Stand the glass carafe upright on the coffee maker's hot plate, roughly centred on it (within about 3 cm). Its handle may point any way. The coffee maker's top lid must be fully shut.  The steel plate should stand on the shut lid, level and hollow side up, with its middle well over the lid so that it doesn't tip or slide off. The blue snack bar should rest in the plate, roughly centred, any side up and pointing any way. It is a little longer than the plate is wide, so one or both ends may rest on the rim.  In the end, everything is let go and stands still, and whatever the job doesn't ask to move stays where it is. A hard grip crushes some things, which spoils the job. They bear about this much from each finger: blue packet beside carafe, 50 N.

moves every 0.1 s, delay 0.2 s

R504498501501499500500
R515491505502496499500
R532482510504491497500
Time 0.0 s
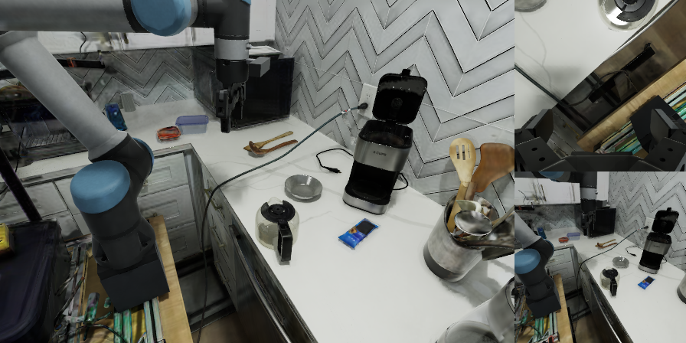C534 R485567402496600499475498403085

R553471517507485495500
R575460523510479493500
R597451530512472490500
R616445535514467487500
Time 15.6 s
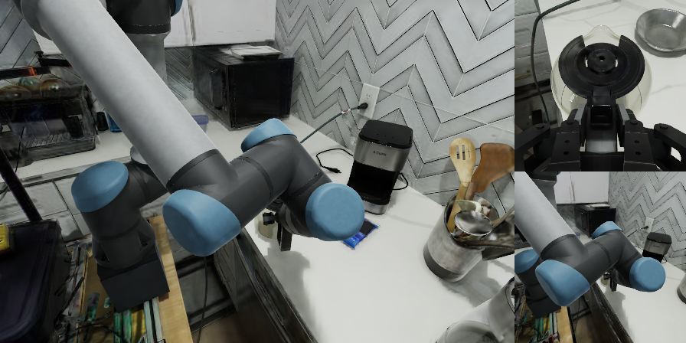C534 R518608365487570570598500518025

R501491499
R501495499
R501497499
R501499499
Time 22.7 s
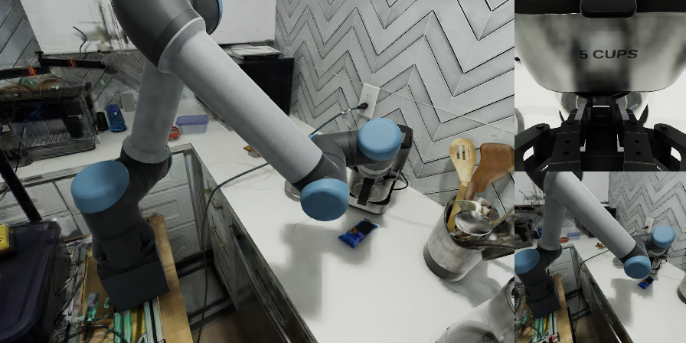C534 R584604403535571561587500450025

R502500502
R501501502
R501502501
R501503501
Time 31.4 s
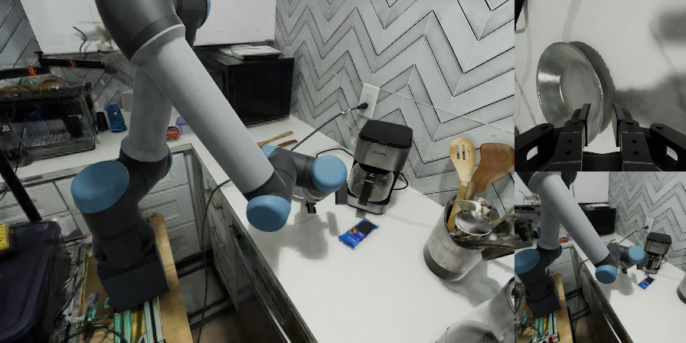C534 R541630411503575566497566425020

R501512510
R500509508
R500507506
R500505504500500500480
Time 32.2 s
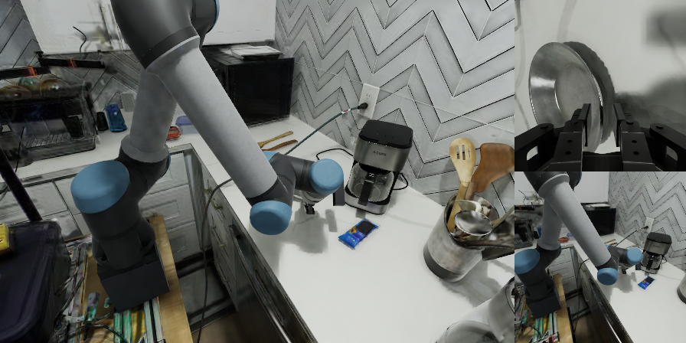C534 R542635415503576565497566424014

R499501501500500501494
R499495501500500501494
R499489500500500501494
R499483500
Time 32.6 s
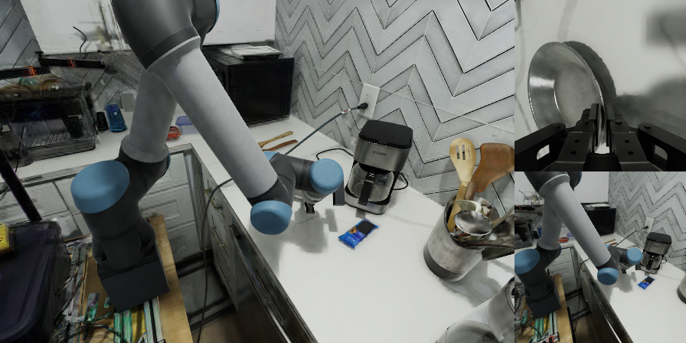C534 R542635415503576565497566425006

R500478500
R501480500
R502484500
R502489500
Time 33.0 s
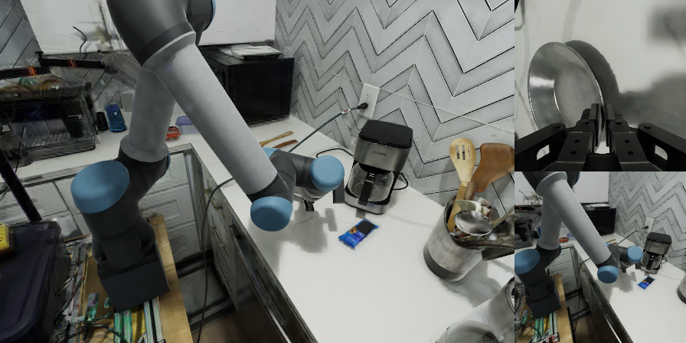C534 R541633415502575566497566425006

R502492499
R502494499
R502496499
R502496499
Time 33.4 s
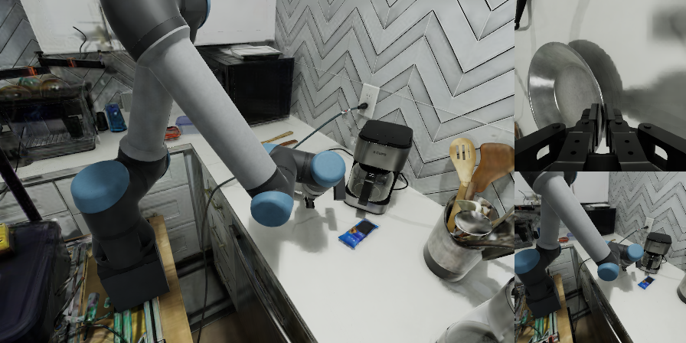C534 R541631416502575566497566425006

R501498499
R501499500
hold
hold
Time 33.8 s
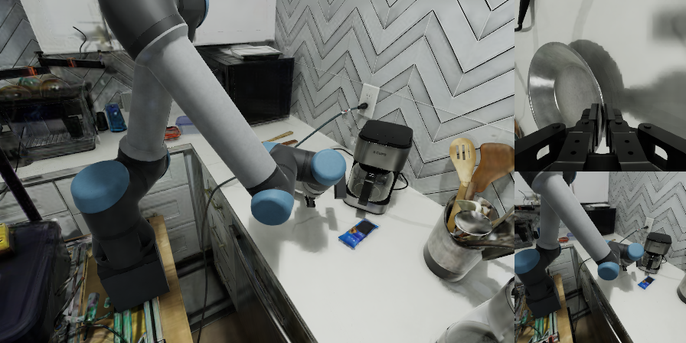C534 R542629415502576565497565424006

hold
R503495501500501500494
R511478503499504500494
R522454507499509500494
R531424512498513500494
R537396518498518500494
R536374523499521500494
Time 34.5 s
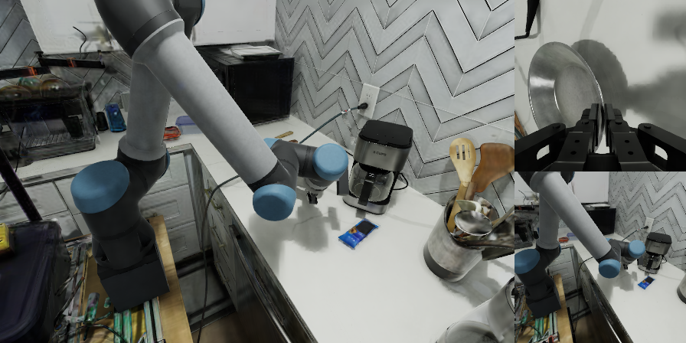C534 R543626416503576565496565424006

R526396520499517500494
R520389523501517500494
R512390524502517500494
R507393524502516500494
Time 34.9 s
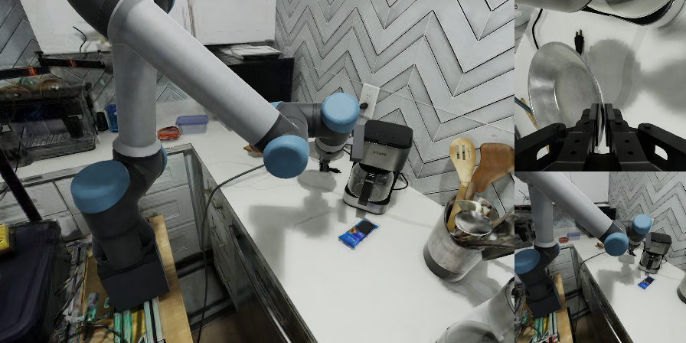C534 R553599420514577562483564425006

R502411520502513500494
R500438514502509500494
R498463509501505500494
R498481505
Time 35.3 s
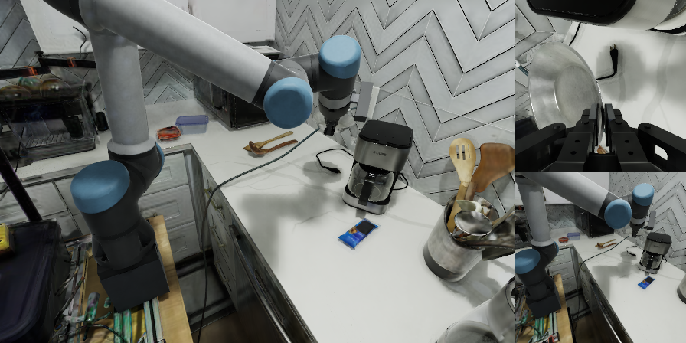C534 R555574425522576561474565429006

R499491503
R499496502
R499498502
hold
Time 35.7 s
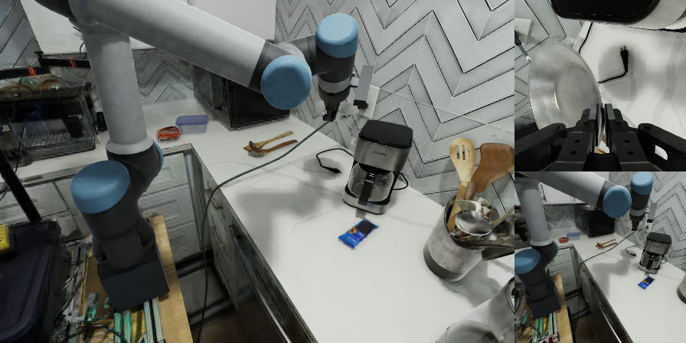C534 R555568427525576561471566430006

hold
hold
hold
hold
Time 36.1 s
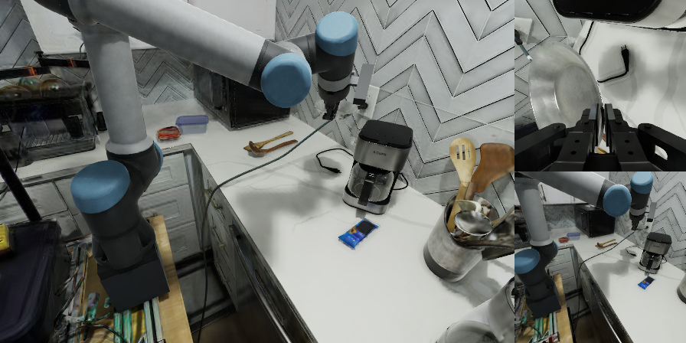C534 R555567427524576561471565430006

hold
R506501496
R511501494
R516501491
R520501489
R522502488
R523502488
R523502488
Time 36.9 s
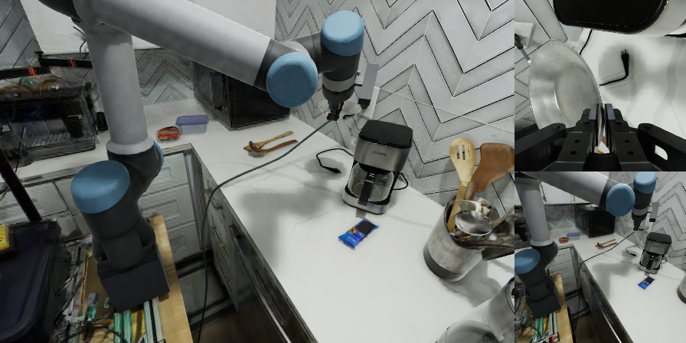C534 R558567426525576561472565430006

R522502488
R522502488
R522503488
R523503488
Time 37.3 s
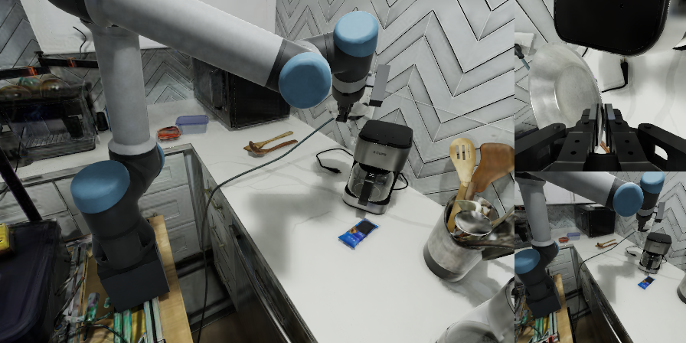C534 R563567423525576561472565430006

R523503487
R523503487
R523503487
R523503487
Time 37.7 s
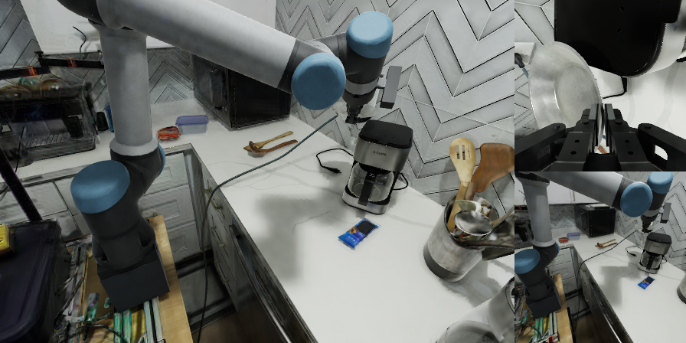C534 R568567421525576561472565430006

R522503488
R522503488
R522503488
R523503488
